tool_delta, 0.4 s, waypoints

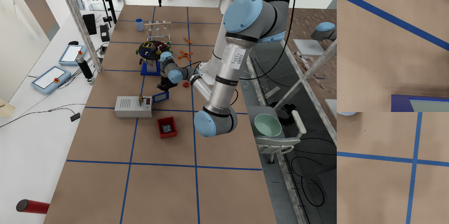R -74 851 1883, 4 100 -2, -7 3 100, 87. L -4 969 830, -1 100 0, -92 0 -40, 9. Camera 1048, 1 83 55, 100 -1 0

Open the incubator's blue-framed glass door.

R500500500500500500499 L493502502501501493491
